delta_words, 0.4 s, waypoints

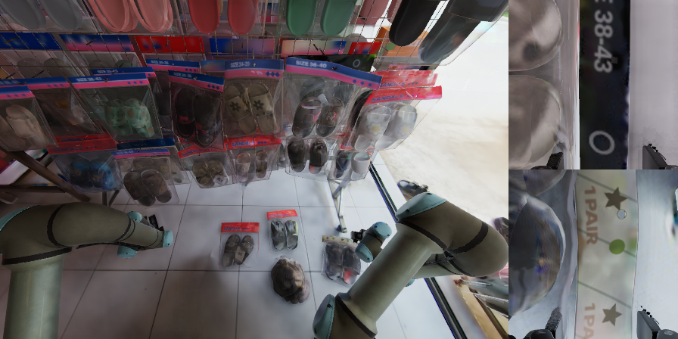R 663 1121 304, 14 99 5, 26 -9 96, 60. L -567 1134 333, 0 100 0, 85 0 52, 62. Camera 1150, 2 79 62, 100 -2 0

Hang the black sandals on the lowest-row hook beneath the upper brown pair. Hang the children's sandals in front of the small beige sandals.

R right 1 down 2 near 1 tipaway 0 close 56 L down 4 tipaway 0 close 55
